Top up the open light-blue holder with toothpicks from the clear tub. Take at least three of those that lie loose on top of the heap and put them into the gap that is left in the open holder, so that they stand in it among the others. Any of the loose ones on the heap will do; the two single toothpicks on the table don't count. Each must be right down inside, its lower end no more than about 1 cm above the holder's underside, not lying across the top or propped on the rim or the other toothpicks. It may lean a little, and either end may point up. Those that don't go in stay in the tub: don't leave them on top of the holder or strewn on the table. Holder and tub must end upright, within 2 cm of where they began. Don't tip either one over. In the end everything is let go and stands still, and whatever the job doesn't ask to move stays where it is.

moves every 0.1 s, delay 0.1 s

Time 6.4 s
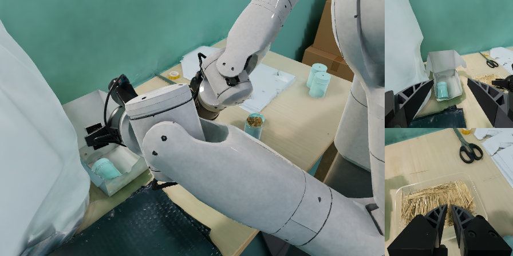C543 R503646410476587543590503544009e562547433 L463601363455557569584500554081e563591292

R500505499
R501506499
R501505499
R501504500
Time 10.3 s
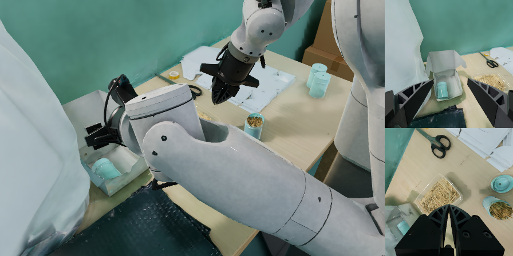C543 R518625409467594510594533493001e596550457 L463601363455557569584500554081e563591292

R525491501486513506500e557528504
R524491500485513507500
R523492502486513506500
R523493503486514506500
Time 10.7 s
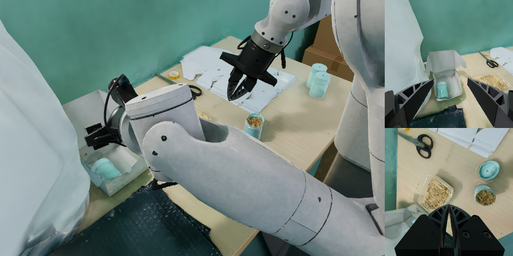C543 R526622409461592499588538472001e615558458 L463601363455557569584500554081e563591292

R522494502486514506500e558519485
R522495502486513506500e558517480
R519495502486513506500
R518496503487513506500
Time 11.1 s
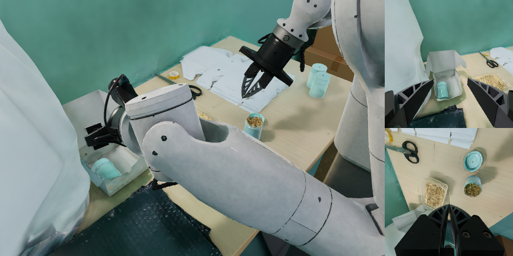C543 R534620409452587489578537449001e637564453 L463601363455557569584500554081e563591292

R517497502487513506500
R516499502487513505500e547512464
R513500502486513506500
R511499502486513506500
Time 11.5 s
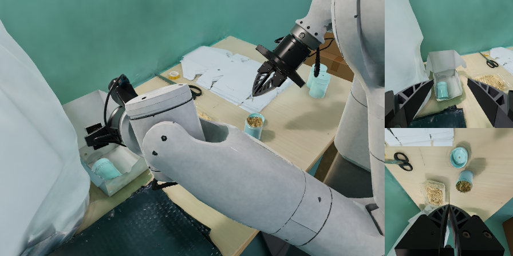C543 R540619410442579482564531430001e655566442 L463601363455557569584500554081e563591292

R510501502486513506500
R507501501486513506500e528516443
R506504502486514506500e521516441
R504504503485515506500
